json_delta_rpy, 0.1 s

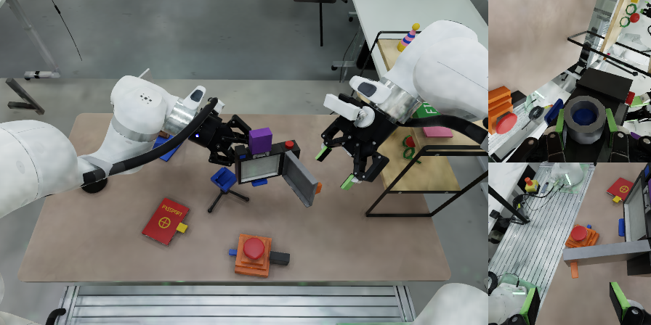R 332 -196 305, -40 52 -75, 89 41 -19, 86. L 421 -33 246, -24 -88 -41, 31 -47 83, 47. Camera -2 3 879, 53 -2 -85, 0 -100 2

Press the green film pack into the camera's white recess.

{"right": {"position": {"x": 4.0, "y": -9.3, "z": 13.4}, "rotation": {"roll": -0.4, "pitch": -0.2, "yaw": -3.6}, "grip": 1.00}, "left": {"grip": 0.08}}
